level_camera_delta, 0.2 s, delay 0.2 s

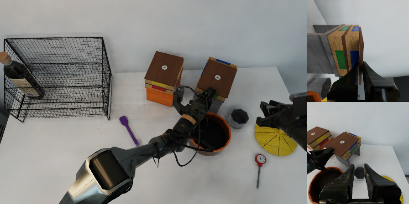R 338 546 306, -13 53 84, 99 0 16, 21. L 200 624 402, 61 0 79, 0 -100 0, 6. Camera 792, 0 87 50, 100 0 0

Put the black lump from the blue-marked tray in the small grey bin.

R502498503499501501499 L496482493500500499494
